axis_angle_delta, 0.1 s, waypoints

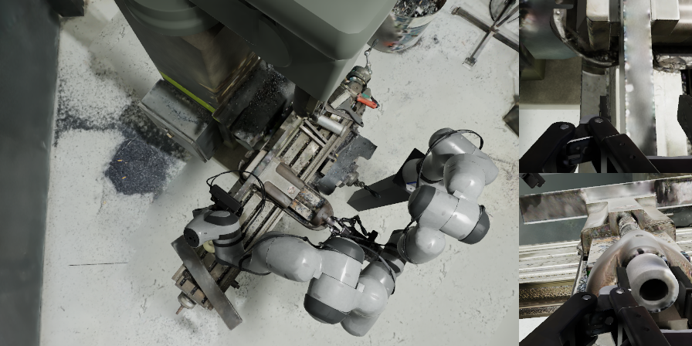R 200 131 11, 100 1 -1, 1 -99 -12, 34. L 581 309 89, 0 -57 -82, -100 -1 0, 53. Camera 414 355 1410, 11 -14 -98, -79 -61 0

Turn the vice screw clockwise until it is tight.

right position: 0.0 -0.4 0.5; rotation: 1.00 0.00 -0.01 48.6; gripper: 0.0
left position: 0.0 0.0 0.0; rotation: -0.23 0.48 0.85 0.6; gripper: 5.4
